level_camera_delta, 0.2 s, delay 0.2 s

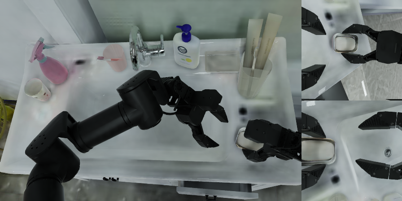R 201 833 190, -30 92 26, 40 -13 91, 69. L 106 800 208, 59 76 -28, -43 0 -90, 76. Camera 869, -13 92 38, 99 14 0

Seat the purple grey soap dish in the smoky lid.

R499502502494501510489 L500500500500500500501
